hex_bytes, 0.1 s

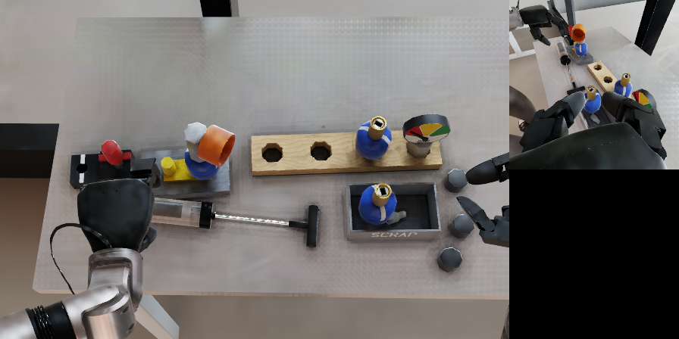R 219 680 258, -81 42 40, 44 0 90, 20, tips -11 69 128, -11 97 125, -47 42 59. L -159 783 280, 15 92 37, 11 -38 92, 49, tips 10 55 126, 11 113 133, 45 42 56. Camera 865, -3 92 39, 100 3 0

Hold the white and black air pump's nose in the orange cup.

800800800800800800BE18008008008008008008008008008027FB8288008008006CD800800800800800800800800800
